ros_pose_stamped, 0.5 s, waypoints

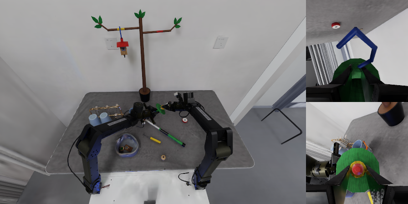R 417 -125 241, 36 83 -42, 43 -55 -72, 28. L 414 -82 204, 47 -81 -36, 88 41 24, 16. Camera -125 -22 880, 68 -3 -73, -4 -100 1
right_pose: {position: {x: 0.4173, y: -0.1251, z: 0.2408}, orientation: {x: -0.837, y: -0.105, z: -0.274, w: 0.462}}
right_gripper: {position: 0.0285}
left_pose: {position: {x: 0.4139, y: -0.0823, z: 0.2044}, orientation: {x: 0.499, y: 0.656, z: -0.218, w: 0.523}}
left_gripper: {position: 0.0159}

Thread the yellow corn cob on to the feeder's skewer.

right_pose: {position: {x: 0.4167, y: -0.1206, z: 0.2376}, orientation: {x: -0.838, y: -0.109, z: -0.276, w: 0.457}}
right_gripper: {position: 0.0000}
left_pose: {position: {x: 0.4139, y: -0.0820, z: 0.2049}, orientation: {x: 0.499, y: 0.655, z: -0.219, w: 0.524}}
left_gripper: {position: 0.0000}
